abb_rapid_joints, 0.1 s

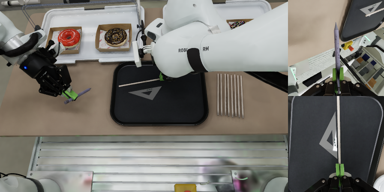R joints -96 -4 139 -130 16 138 -66, 381 -21 61, -4 16 -99, 99 17 -1, 3. L joints -34 -20 38 -147 -30 98 9, 283 272 122, -47 -63 -61, 28 -77 58, 9. Camera -6 2 712, 43 6 -90, 1 -100 -7
T_ROB_R: MoveAbsJ [-95.7,-3.8,138.7,-129.7,16.1,137.6,-66.1], vmax, fine, tool0;
T_ROB_R: g_MoveTo 3.4;
T_ROB_L: MoveAbsJ [-33.8,-20.1,37.9,-147.2,-29.5,98.4,9.1], vmax, fine, tool0;
T_ROB_L: g_MoveTo 8.9;

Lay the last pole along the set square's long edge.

T_ROB_R: MoveAbsJ [-97.0,-4.4,137.9,-133.2,18.2,140.8,-71.0], vmax, fine, tool0;
T_ROB_R: g_MoveTo 0.3;
T_ROB_L: MoveAbsJ [-38.4,-19.2,34.8,-149.3,-38.3,103.1,8.4], vmax, fine, tool0;
T_ROB_L: g_MoveTo 0.0;
